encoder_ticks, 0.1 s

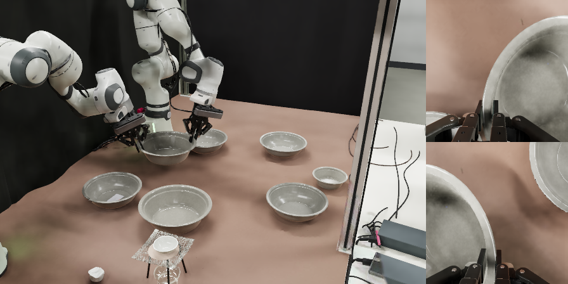R joints 70 28 12 -107 -29 145 147, 123 156 121, 21 21 -96, -68 -68 -29, 15. L joints -18 -13 -11 -159 -30 138 41, 287 320 117, -21 -23 -95, -68 -66 31, 15. Camera 984 -1109 860, -35 83 -43, 92 39 0
2848,2371,2186,829,1715,3702,3718,15,1844,1905,1923,237,1708,3617,2517,15

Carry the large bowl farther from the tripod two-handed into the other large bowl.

2843,2345,2193,825,1733,3683,3690,0,1851,1852,1917,238,1732,3568,2466,0
